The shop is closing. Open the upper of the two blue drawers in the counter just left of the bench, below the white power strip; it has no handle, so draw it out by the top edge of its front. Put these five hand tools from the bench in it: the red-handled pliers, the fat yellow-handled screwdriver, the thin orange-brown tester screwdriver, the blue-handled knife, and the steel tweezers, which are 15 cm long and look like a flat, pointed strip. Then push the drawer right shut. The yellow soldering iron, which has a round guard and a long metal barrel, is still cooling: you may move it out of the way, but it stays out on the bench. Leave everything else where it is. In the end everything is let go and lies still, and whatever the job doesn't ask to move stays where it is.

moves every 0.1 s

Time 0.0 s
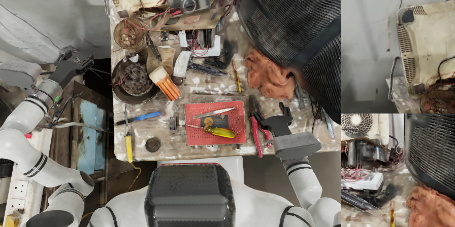C580 R555690277487557581599499517067e597619173 L411661315517558580598501479066e419650217

R496501505496499503492 L498504492497498502500
R492502509493498506493 L497508484493496504500
R488502515488494511483 L495515472488493507495
R485504517485490514487 L493519463485491510495
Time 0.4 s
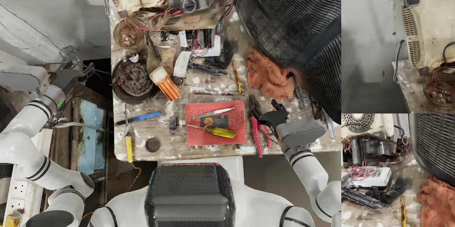C580 R551692280475565572597515520053e608616191 L410665306506568573599506486063e418649216

R488501520481492510480 L492520459482492509493e484493498
R489502518477495505487 L492520459479494507500e475488505
R487500521477496498484 L487517461478493509495
R487500525479498493490 L490515464479492509500
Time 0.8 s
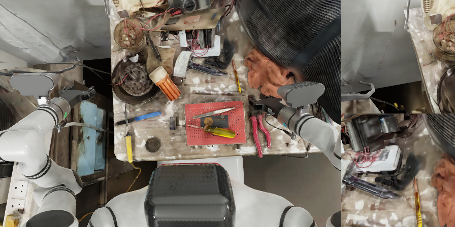C580 R546694286468583545595527517032e615599231 L407674289491587549599513494057e411645219

R485499527481497488494 L492514466481492511495
R483499527482496485500 L492514466482490512500e464472510
R482499525481496485500 L491515463485490514494e451460505
R479499520481496486500 L482515458485492518495
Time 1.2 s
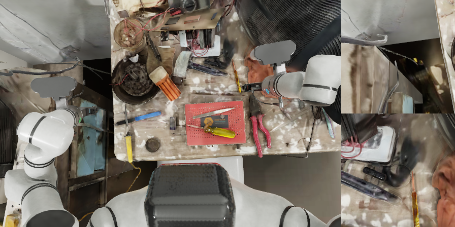C580 R542696296486597519598511517029e595586262 L405682273471593523596529504051e400635225

R481504513481497486500e443512539 L483518457487492517493
R482508506482497487500e444526530 L485520457489493516495e488479514
R487522500488499492500 L484523466489496514500
R488531501496500498500 L483523478490500513500
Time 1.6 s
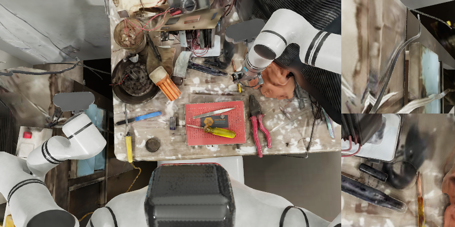C580 R537701301500600501598500518029e577593273 L398691257449586504586550505045e395628229

R494532499 L488521487493500510500
R498527498e496526498 L493518492495500506500e502496510
R499515498e499518498 L497509498498500503500e498492510
R500506497 L497500502
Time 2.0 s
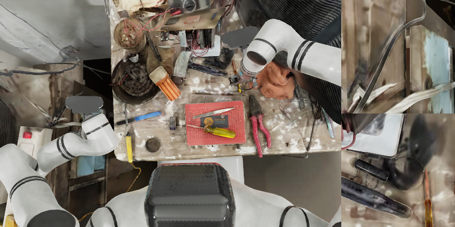C580 R536709300500600501598500518029e575601273 L396697254443582498582557502045e397629232

L499499502
hold
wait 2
L497501501
L495503501
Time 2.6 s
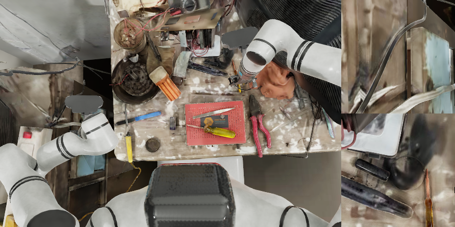C580 R536709300500600500598500518029e574601273 L395697254443582499582557502045e396628232

L495503500
L495503500e493487506
L494503501e492484507
L494501503
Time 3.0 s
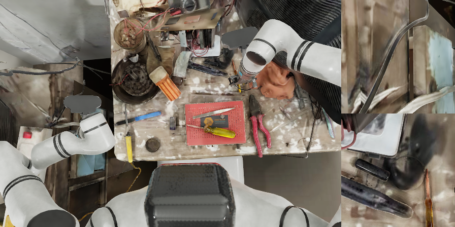C580 R536709300500600500598500518029e574601273 L393698254443582498582557502045e394624233

L495500501
L496500500
L495500500e495489504
L496500500e495487505
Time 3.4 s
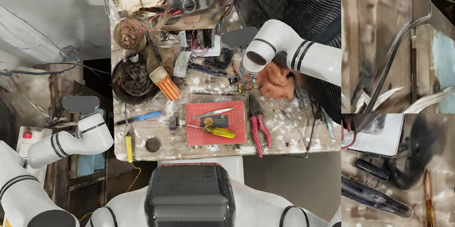C580 R536709300500600500598500518029e574601273 L392699254443582498582557502045e393622233

L495499502
L496499501
L496500500
L495500499
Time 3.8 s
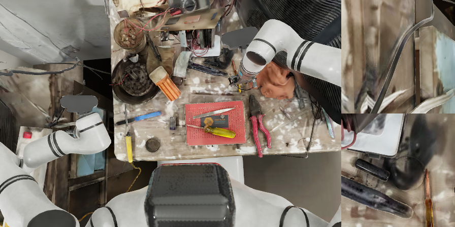C580 R536709300500600500598500518029e574601273 L391699255443582499582557502045e392620234

L500500500
L500500500500500500500
hold
hold
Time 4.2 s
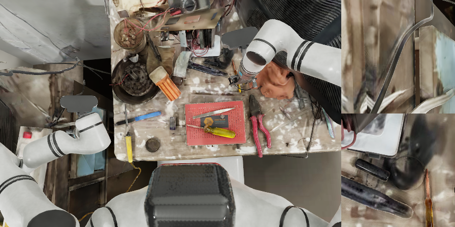C580 R536709300500600500598500518029e574601273 L391699255443582499582557502044e392620234

hold
hold
L500502500
L499505500
L501506499
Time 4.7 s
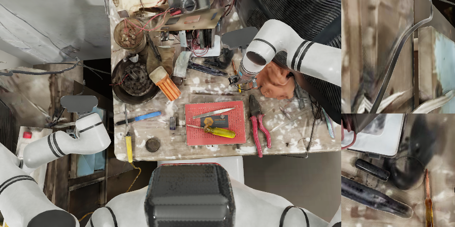C580 R536709300500600500598500518029e574601273 L391700255443582499582557502044e392620234

L503504499
L506505499e504501508
L510507499e506501509
L522507500
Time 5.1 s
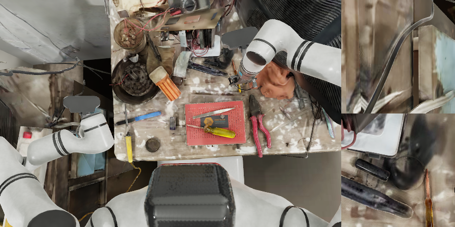C580 R536709300500600500598500518029e574601273 L392701255441581499581559503045e394621236

L534506500
L546507500499501497500
L552507501499501497500
L548507500499502496500e532510525
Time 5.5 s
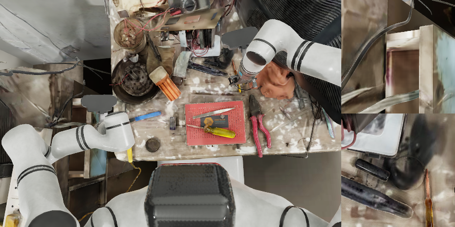C580 R536709300500600500598500518029e574601273 L405701255441581498580559503046e404628243

L541507500499502496500e526502523
L530505501499502497500
L524503502
L516503501
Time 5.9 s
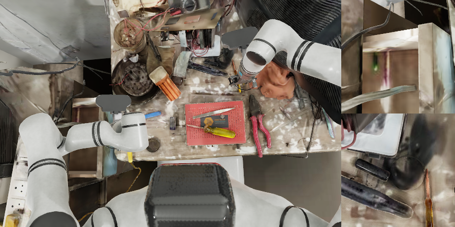C580 R536709300500600500598500518029e574601273 L414702255442581498581558502046e411628249

L510502501e505489513
L506494501e501481516
L505485501
L502483501
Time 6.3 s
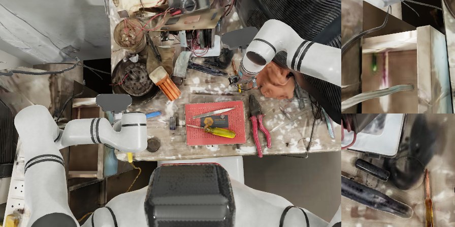C580 R536709300500600500598500518029e574601273 L416699255444583499583556501045e412623253

L497483501
L498490501e500485510
L499496501e501487509
hold
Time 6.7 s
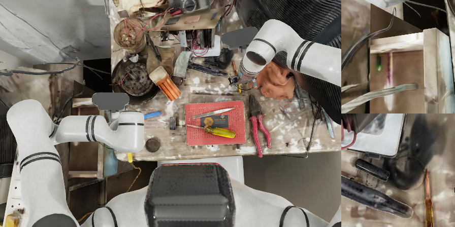C580 R536709300500600500598500518029e574601273 L416695256443582499582557501045e411619256

hold
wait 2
L505494502500503499500
L510487503499506498500
L518486509495517493492
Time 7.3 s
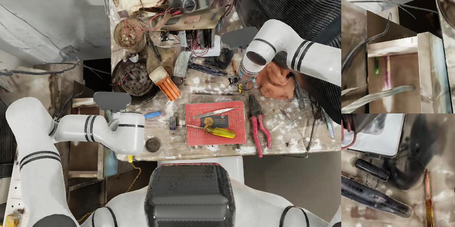C580 R536709300500600500598500518029e574601273 L419692256446584501584554493044e411617257

L524490513491528489492e495465513
L526496515491532487494e488463508
L525499517491533487500
L526504516491533486500
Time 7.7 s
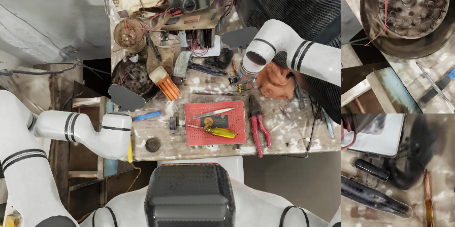C580 R536709300500600500598500518029e574601273 L431691262466594509577533445037e407606259

L526506515490533486500
L526508514490533486500
L526509514490533486500
L521511511490530486500e485501486
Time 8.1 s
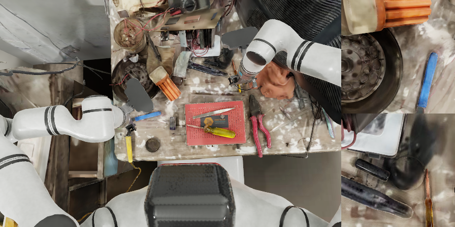C580 R536709300500600500598500518029e574601273 L442695268491599506541509409037e399601254

L518513509491527487500e489507488
L512524504494514493500
L511532504498502498500
L508532500
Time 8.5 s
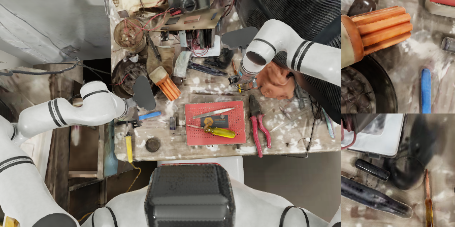C580 R536709300500600500598500518029e574601273 L446705271499600500525500403037e399606252

L506526499
L502515498
L502505498
hold
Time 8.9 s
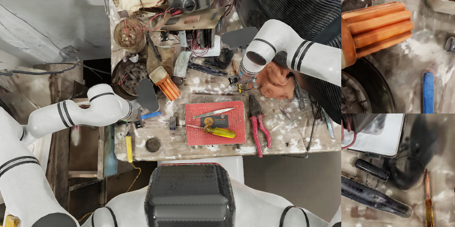C580 R536709300500600500598500518029e574601273 L447709270500600500525500403037e400610252

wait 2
R499506502 L500507500
R498513504 L500513500
R498516502 L499515500
R499515499 L500514500500501499500
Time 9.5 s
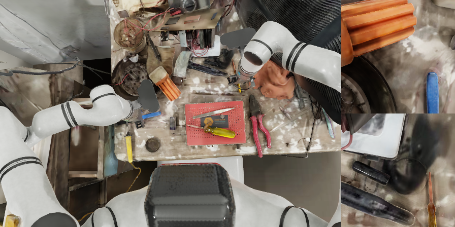C580 R536714302500600501598500518029e572604273 L447714271500600500525500403037e401612251

R500510498499500500489 L500509500500501499488
R500506499499500500489 L501505499500500500488
R500503499499500500475 L501503500500500500467
R500502499500500500480e501507498 L501502499500500500473
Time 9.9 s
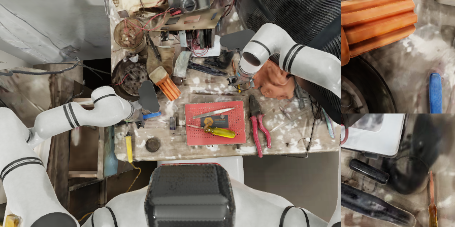C580 R536716302500600500598500519009e571606273 L447716271500600500524500403015e401614251

R500502499500500500491e502506498 L500501499500500500485
R500502498500500500492 L500501499500500500485
R500501498499500500492 L500501499500500500485
R500501498499500500492
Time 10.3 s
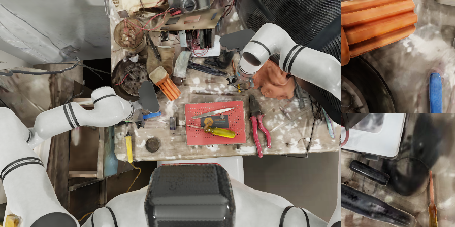C580 R536716302500600500598500519009e572607273 L447716271500600500524500403015e401614251

R500501498
R500501498
R500501498
R500501498
R499488497 L505499501
R498475497 L509498502
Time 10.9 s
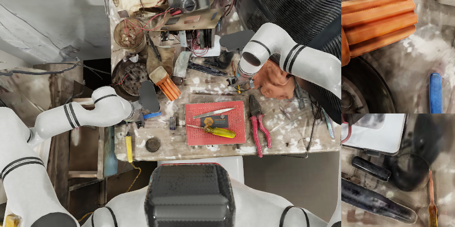C580 R535713300500600499598500519009e573605273 L447716271500600500524500403015e402614252

R493457498 L523498506
R491446495 L533498509
R480455486500501509492 L539493509502501494490
R474468478500502518492 L536489507503501489490
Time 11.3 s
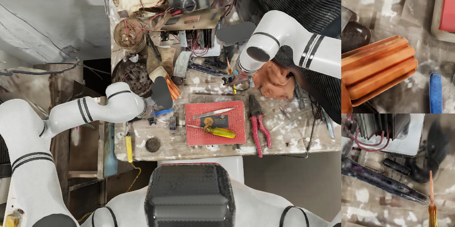C580 R527696295491600499598510518009e578596272 L460714274505600502524501403015e408615256

R470480468498504521492 L524484506502500491490
R466484466498504521492e538511479 L515480505501500495490
R462487465498504522492e533519478 L507465504500500501490
R461489465498504522492 L500453502499500506490e508479515
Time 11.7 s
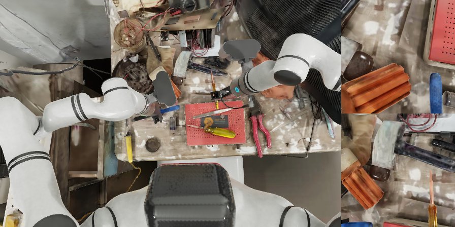C580 R511689281460592497591540513009e592600265 L466703275510600502525500403015e407611257

R458491469498504522492 L488453500500497505490e497478506
R454493472498503523492 L477460494501494503490
R449497474498503523492 L458475491502482505490
R446498476497503523492 L448486488502471506490
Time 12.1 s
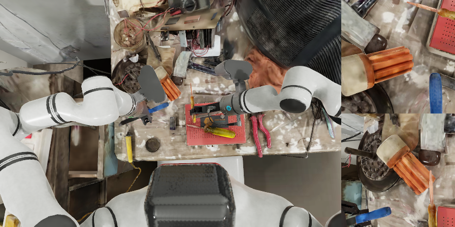C580 R492687271433574498574567509009e597613256 L456689272504600504542502409015e401603255

R443500478497503523492 L440493485502469508490
R442503482497504522492e483556472 L439495486503469508490
R441503482497504522492e475557467 L439496484503469507490e471497465
R440502482496504523492 L438497483503468507490e473497461
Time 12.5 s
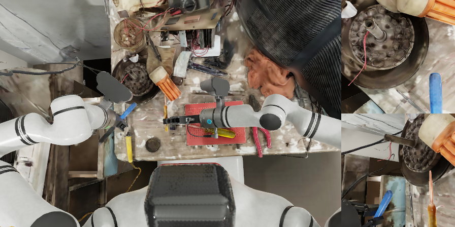C580 R470688264414550500550586507009e589634245 L432687266492599507578511438015e390600242

R440502483495504523492 L438499481502468507490
R439501484493504524492 L438498482502469507490
R437500487493503516492 L439498483502468507490
R436500489493502509492 L439499482502468507490
